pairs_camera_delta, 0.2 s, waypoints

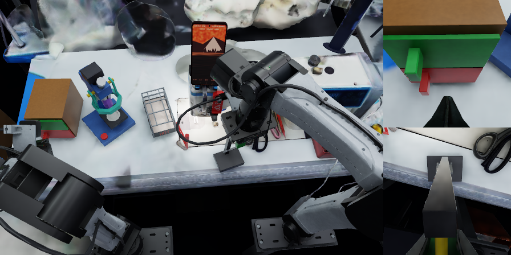R 116 20 693, -2 42 91, 94 -31 16, 22. L -402 42 816, -1 -45 90, 100 -1 0, 0. Camera 826, 0 -47 -88

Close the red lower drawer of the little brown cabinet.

R: position x=+0 y=+1 z=+4 rotation rx=+0.0 ry=+0.1 rz=+0.0 grip=+23 | L: position x=+0 y=+0 z=+0
